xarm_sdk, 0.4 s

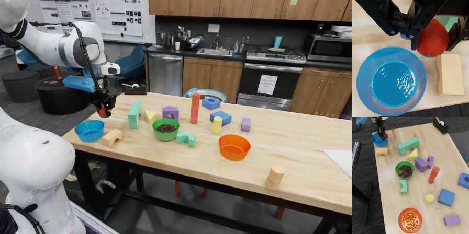R 364 150 114, 0 0 -100, 1 -100 0, 44. Camera -124 -427 505, 77 39 -50, 45 -89 2
arm.set_servo_cartesian([364.0, 150.4, 113.7, -179.8, -0.2, 0.8])
arm.set_gripper_position(420)

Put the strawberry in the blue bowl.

arm.set_servo_cartesian([335.4, 188.5, 106.8, -180.0, 0.0, -0.4])
arm.set_gripper_position(36)
